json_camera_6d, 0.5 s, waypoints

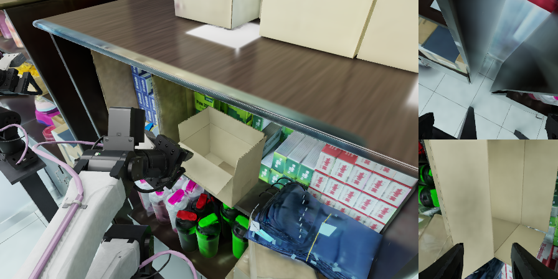R -56 51 615, 53 3 85, 44 -87 -24, 38. L -576 -149 843, 27 25 93, 96 2 -28, 90. Camera 611, -1 -76 -65
{"right": {"position": [-0.056, 0.051, 0.615], "rotation": [-0.730, -0.496, 0.469, 0.437, -0.868, -0.238], "gripper": 0.038}, "left": {"position": [-0.576, -0.149, 0.843], "rotation": [0.088, -0.968, 0.233, 0.958, 0.019, -0.285], "gripper": 0.090}}

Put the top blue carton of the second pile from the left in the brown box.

{"right": {"position": [-0.053, 0.039, 0.603], "rotation": [-0.710, -0.525, 0.470, 0.444, -0.851, -0.281], "gripper": 0.038}, "left": {"position": [-0.572, -0.152, 0.843], "rotation": [0.101, -0.972, 0.211, 0.952, 0.033, -0.304], "gripper": 0.090}}
